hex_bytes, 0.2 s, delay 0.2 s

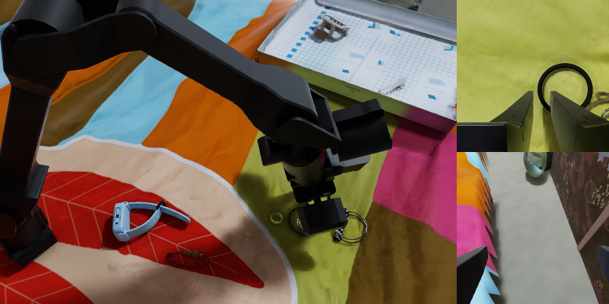R 639 256 -28, 48 65 59, 77 0 -63, 86. L 135 504 415, 28 87 42, 22 37 -90, 13. Camera 549, 0 72 69, 100 0 0

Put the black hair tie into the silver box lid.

8008008008008008000007F98028317E67E97FED1C
